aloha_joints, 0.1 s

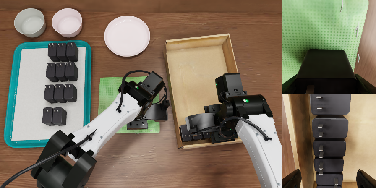R joints 6 89 66 -68 0 -92, 265 -230 131, -1 -1 -100, 99 13 -1, 63. L joints -38 119 87 -60 -1 51, 304 12 56, -1 2 -100, -100 -4 1, 56. Camera 149 2 877, 28 0 -96, 1 -100 1
[-0.662, 2.082, 1.526, -1.044, -0.015, 0.881, 0.60, 0.100, 1.553, 1.160, -1.189, -0.008, -1.612, 0.68]

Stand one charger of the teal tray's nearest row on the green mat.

[-0.662, 2.082, 1.526, -1.044, -0.015, 0.881, 0.43, 0.100, 1.553, 1.160, -1.189, -0.008, -1.612, 0.68]
